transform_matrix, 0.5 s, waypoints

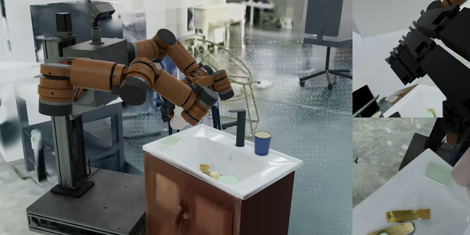R 345 -33 157, -53 1 -85, -34 -92 19, 100, tips -95 -62 158, -141 -169 150, -115 -189 151, -38 -91 42, -19 -109 35. L 350 -9 148, 55 -82 -16, -79 -58 22, 57, tips -89 66 155, -121 143 143, -89 156 149, -37 90 43, -19 109 35. Camera 942 -1677 778, -32 88 -34, 94 34 0
right matrix: 0.782 -0.335 -0.526 0.345 -0.387 -0.922 0.013 -0.033 -0.489 0.194 -0.851 0.157; gripper: 0.100; thumb: -0.095 -0.062 0.158; index: -0.141 -0.169 0.150; middle: -0.115 -0.189 0.151; ring: -0.038 -0.091 0.042; little: -0.019 -0.109 0.035
left matrix: 0.269 -0.788 0.554 0.350 -0.004 -0.576 -0.817 -0.009 0.963 0.217 -0.158 0.148; gripper: 0.057; thumb: -0.089 0.066 0.155; index: -0.121 0.143 0.143; middle: -0.089 0.156 0.149; ring: -0.037 0.090 0.043; little: -0.019 0.109 0.035

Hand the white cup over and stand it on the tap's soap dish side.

right matrix: 0.781 -0.331 -0.529 0.348 -0.385 -0.923 0.010 -0.031 -0.491 0.196 -0.849 0.160; gripper: 0.099; thumb: -0.094 -0.063 0.158; ring: -0.037 -0.091 0.043; little: -0.019 -0.109 0.036
left matrix: 0.269 -0.787 0.555 0.350 -0.003 -0.577 -0.817 -0.009 0.963 0.218 -0.157 0.148; gripper: 0.054; little: -0.019 0.109 0.034
